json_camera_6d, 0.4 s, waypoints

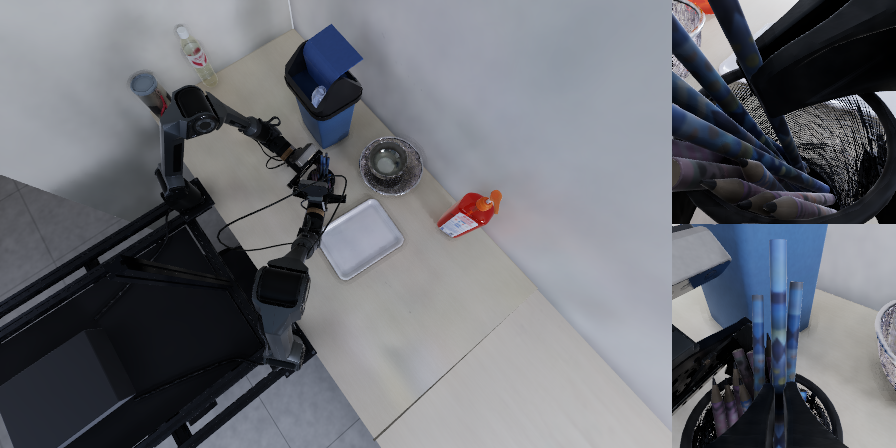R -39 -145 861, 15 -84 53, 99 15 -5, 7. L -55 -139 912, 72 65 25, -61 76 -21, 86. Camera 911, 0 -26 -97
{"right": {"position": [-0.039, -0.145, 0.861], "rotation": [0.042, -0.527, -0.849, 0.987, 0.152, -0.046], "gripper": 0.007}, "left": {"position": [-0.055, -0.139, 0.912], "rotation": [0.328, 0.005, -0.945, -0.611, 0.764, -0.208], "gripper": 0.086}}

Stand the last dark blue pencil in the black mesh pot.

{"right": {"position": [-0.041, -0.151, 0.856], "rotation": [0.039, -0.509, -0.860, 0.988, 0.150, -0.045], "gripper": 0.000}, "left": {"position": [-0.055, -0.138, 0.912], "rotation": [0.327, 0.003, -0.945, -0.611, 0.764, -0.209], "gripper": 0.070}}
